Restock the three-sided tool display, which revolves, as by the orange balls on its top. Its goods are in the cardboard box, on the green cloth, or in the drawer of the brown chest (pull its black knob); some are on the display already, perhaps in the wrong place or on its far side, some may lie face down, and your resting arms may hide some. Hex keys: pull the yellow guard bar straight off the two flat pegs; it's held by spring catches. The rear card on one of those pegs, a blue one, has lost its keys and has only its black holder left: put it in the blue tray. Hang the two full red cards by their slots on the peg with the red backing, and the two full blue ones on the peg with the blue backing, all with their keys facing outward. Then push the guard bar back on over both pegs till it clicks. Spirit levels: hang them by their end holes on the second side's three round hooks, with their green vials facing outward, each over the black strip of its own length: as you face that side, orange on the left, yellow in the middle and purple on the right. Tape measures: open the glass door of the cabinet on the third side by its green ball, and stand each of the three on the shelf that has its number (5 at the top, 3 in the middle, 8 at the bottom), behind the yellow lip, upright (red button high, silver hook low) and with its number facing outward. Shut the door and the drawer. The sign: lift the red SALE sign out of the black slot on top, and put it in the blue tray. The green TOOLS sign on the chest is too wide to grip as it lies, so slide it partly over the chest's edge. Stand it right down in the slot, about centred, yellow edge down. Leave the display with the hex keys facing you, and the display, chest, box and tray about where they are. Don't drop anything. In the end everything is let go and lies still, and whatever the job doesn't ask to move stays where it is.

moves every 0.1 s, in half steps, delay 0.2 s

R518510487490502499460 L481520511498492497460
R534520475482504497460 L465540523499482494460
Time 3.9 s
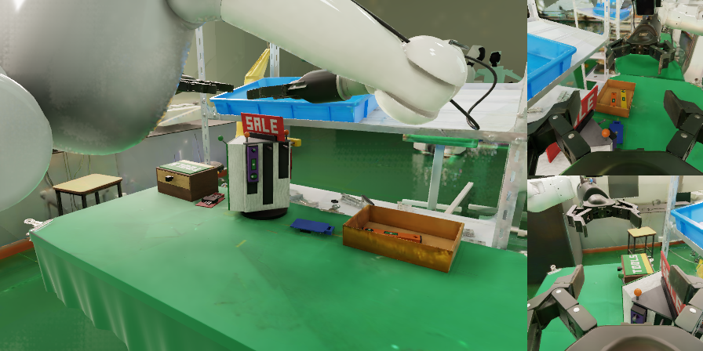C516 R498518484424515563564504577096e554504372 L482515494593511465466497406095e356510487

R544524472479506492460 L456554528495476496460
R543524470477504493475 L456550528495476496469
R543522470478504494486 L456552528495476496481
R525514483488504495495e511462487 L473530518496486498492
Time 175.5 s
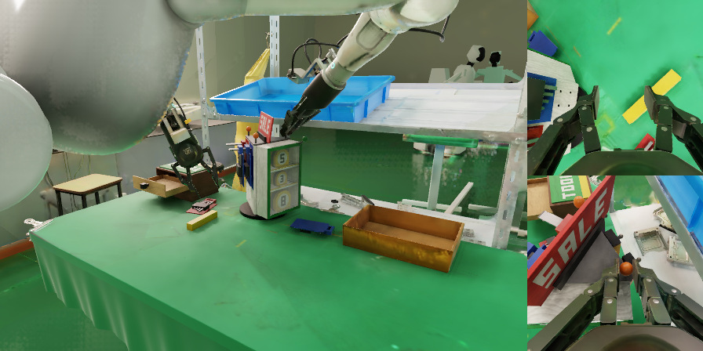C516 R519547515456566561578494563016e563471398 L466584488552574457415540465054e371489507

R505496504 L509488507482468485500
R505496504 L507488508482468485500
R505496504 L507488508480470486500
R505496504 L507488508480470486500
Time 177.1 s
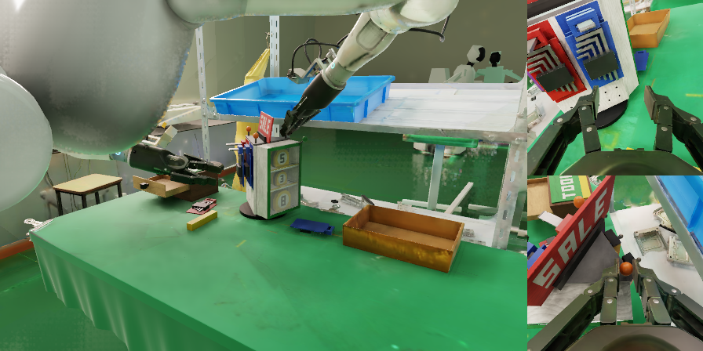C516 R519547515456566561578494563016e563471398 L473574492598522498493522403054e346509477

R505496504 L509486504480474482500
R505496504 L509486504480474482500
R505496504 L507488508478472483500
R505496504 L505494504487484489500
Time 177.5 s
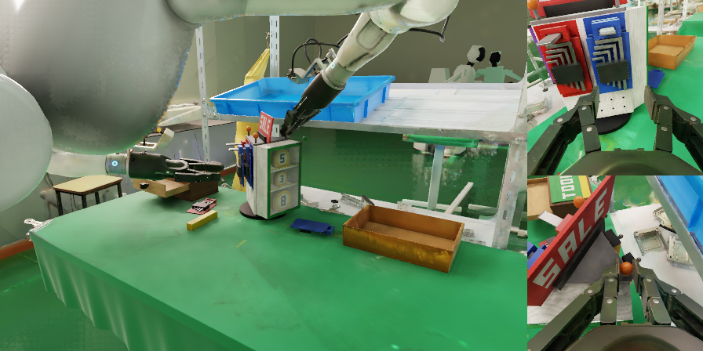C516 R519547515456566561578494563016e563471398 L475571494598510514514508401054e346517468

R505496504 L503498501495496496500
R505496504
R505496504 Le499502491
R505496504 Le499502491
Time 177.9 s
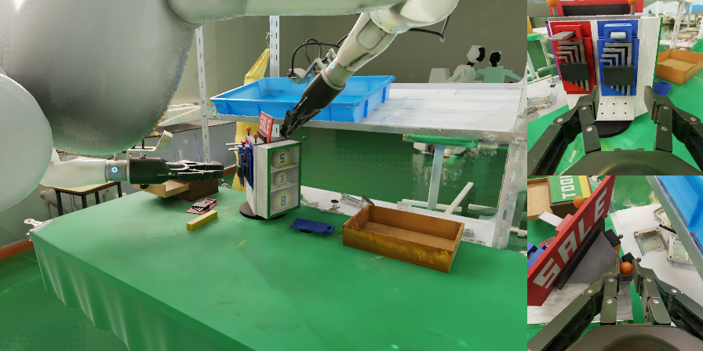C516 R519547515456566561578494563016e563471398 L475571494598507521521501402054e346521462

R505496504
R505496504
R505496504
R505496504
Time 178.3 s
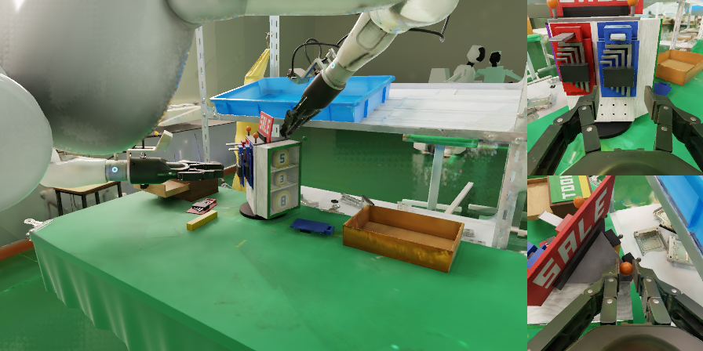C516 R519547515456566561578494563016e563471398 L475570494598507521521501402054e346521462

R505496504
R505496504
R505496504
R505496504 L515500505
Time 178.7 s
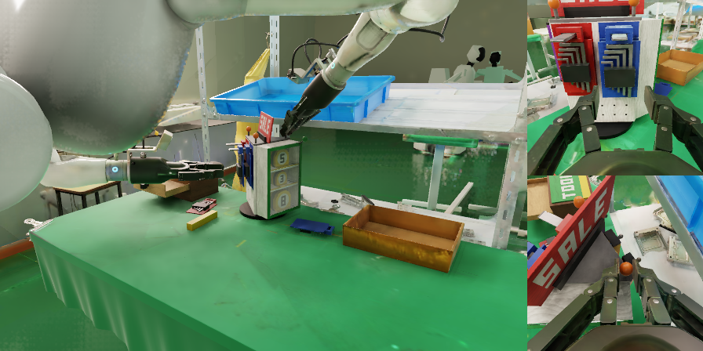C516 R519547515456566561578494563016e563471398 L475570494598506521521501402054e347521462

R505496504 L531498510
R505496504 L538494510
R505496504 L533496509
R505496504 L526496505501500502500
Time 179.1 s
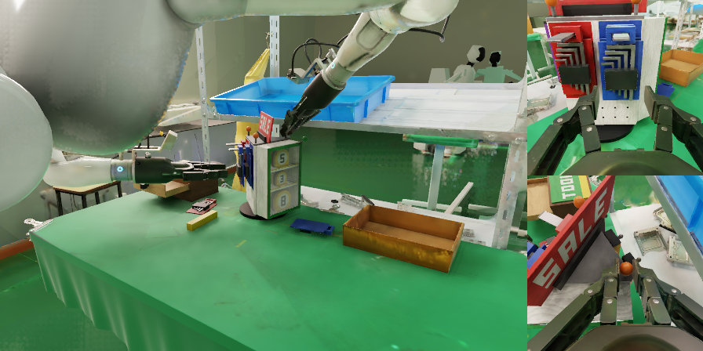C516 R519547515456566561578494563016e563471398 L480571496598507521521501402054e348522462

R505496504 L519496505
R505496504 L516496507
R505496504 L516498507
R505496504 L516496504
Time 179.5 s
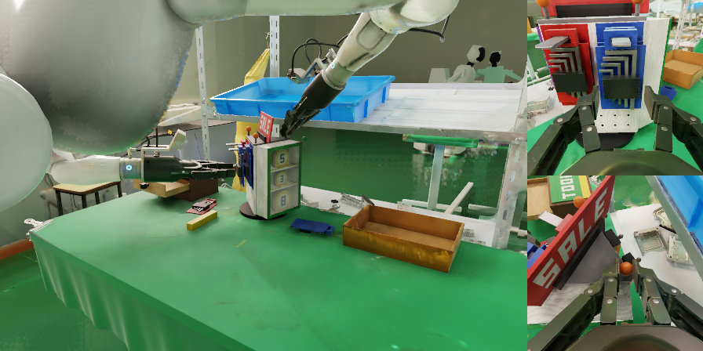C516 R519547515456566561578494563016e563471398 L484571497597508521521502402054e350524463

R505496504 L515496503
R505496504 L515496503
R505496504 L510496501
R505496504 L504496500499502498478
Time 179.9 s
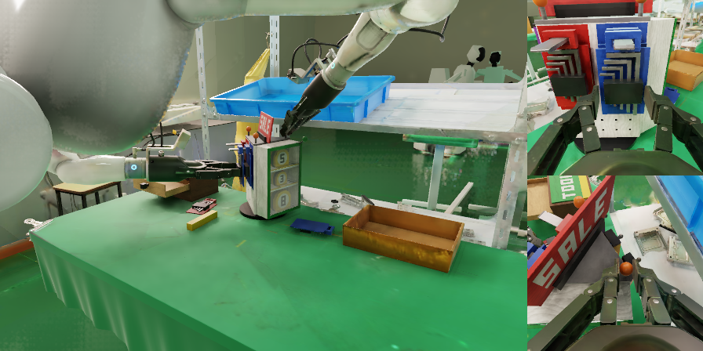C516 R519547515456566561578494563016e563471398 L487571497597508521521502402054e351524463

R505496504 L502498499499502498478
R505496504 L501496502500500500485
R505496504 L501496502500500500488
R505496504 L500496500502500499488
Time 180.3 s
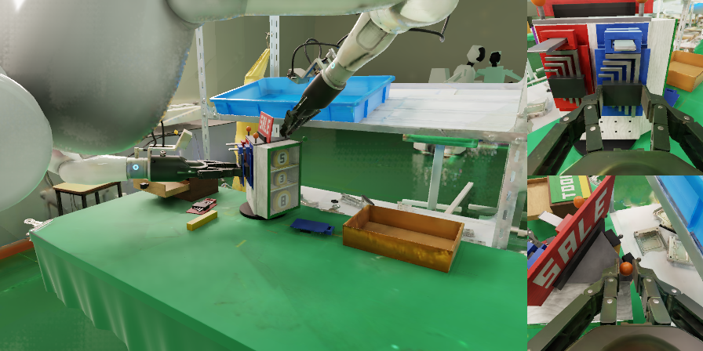C516 R519547515456566561578494563016e563471398 L488571497598508520520501402046e351525464

R505496504 L500498500502500499488
R505496504
R505496504
R505496504
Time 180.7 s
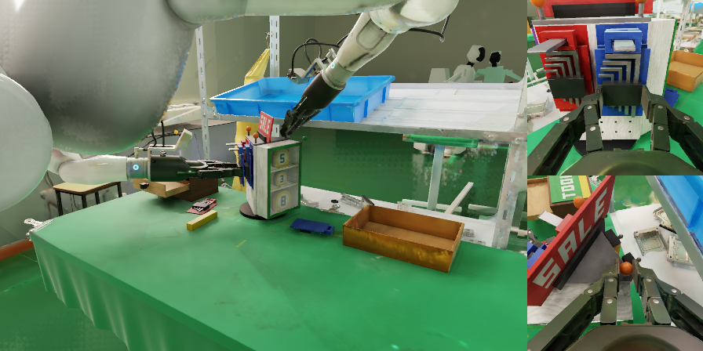C516 R519547515456566561578494563016e563471398 L487570497598507520520501402046e351525464

R505496504
R505496504
R505496504
R505496504
R505496504
R505496504 L496498500
R505496504 L490496499
R505496504 L476498495
R505496504 L466500494
R505496504 L462498494
R505496504 L460498495
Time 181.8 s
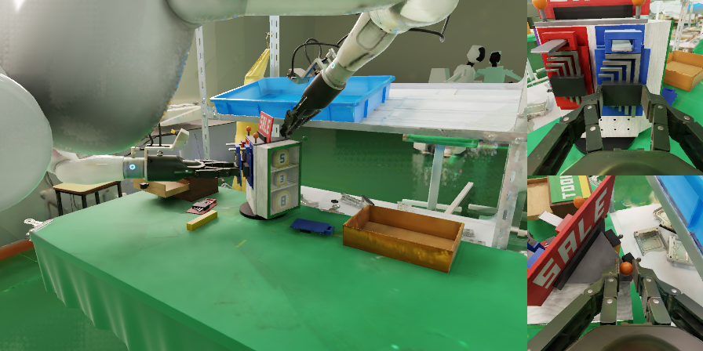C516 R519547515456566561578494563016e563471398 L484570496598507520520501402046e349523463

R505496504 L456498505
R505496504 L454498513
R505496504 L462502534
R505496504 L473504546
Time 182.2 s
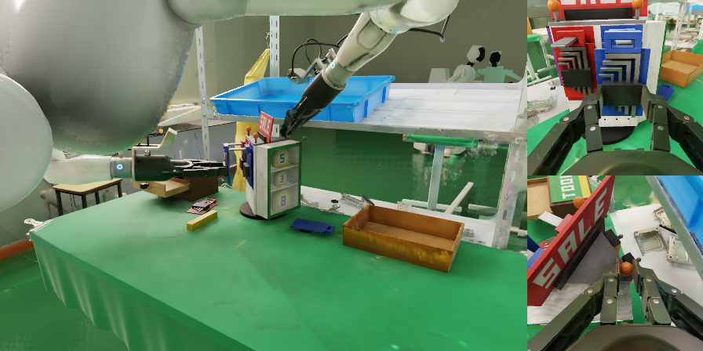C516 R519547515456566561578494563016e563471398 L475569497598507520520501402046e347520464

R505496504 L481500546
R505496504 L485500534
R505496504 L489502525
R505496504 L496500521
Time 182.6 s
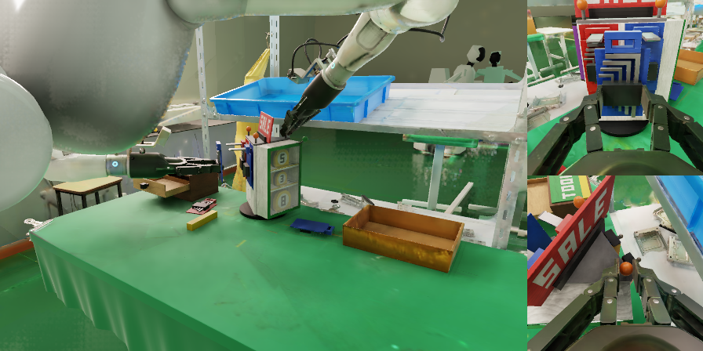C516 R519547515456566561578494563016e563471398 L471569505598507521521501402046e347519467

R505496504 L499502519
R505496504 L501500518
R505496504 L502502515
R505496504 L502502515
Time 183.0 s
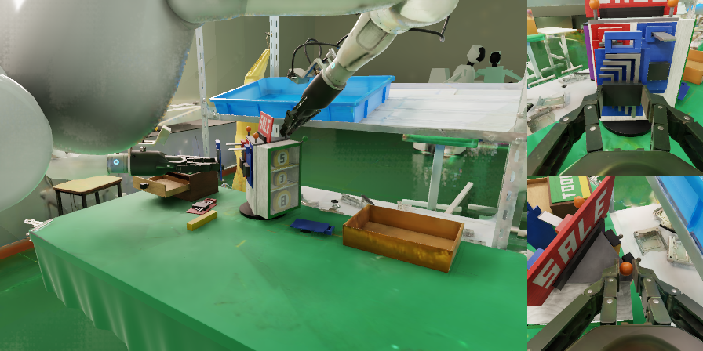C516 R519547515456566561578494563016e563471398 L471569509598507521521501402046e349519469

R505496504 L502502515
R505496504 L501500513
R505496504 L501502506
R505496504 L501502502
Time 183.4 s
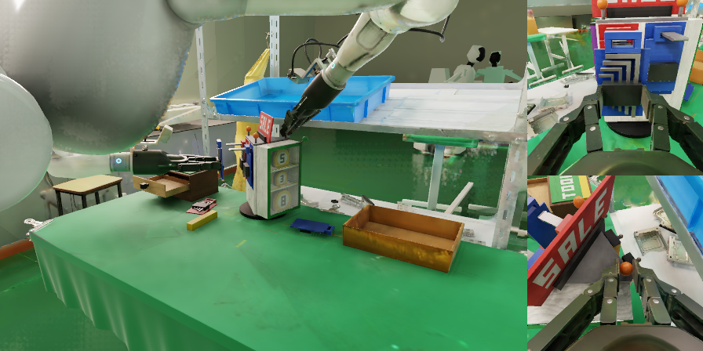C516 R519547515456566561578494563016e563471398 L471569512598507521520501402046e350519470

R505496504
R505496504
R505496504
R505496504
R505496504
R505496504
R505496504 L504502502498498501490
R505496504 L508502502
R505496504 L511502503497500499490
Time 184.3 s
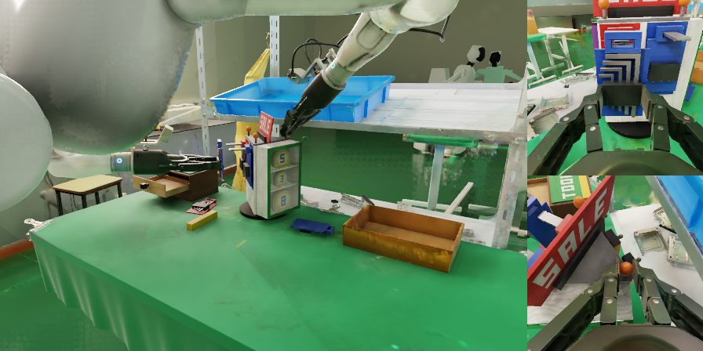C516 R519547515456566561578494563016e563471398 L472570512598507521521501402046e350520471

R505496504 L514504504
R505496504 L520500502
R505496504 L524500502
R505496504 L525498504
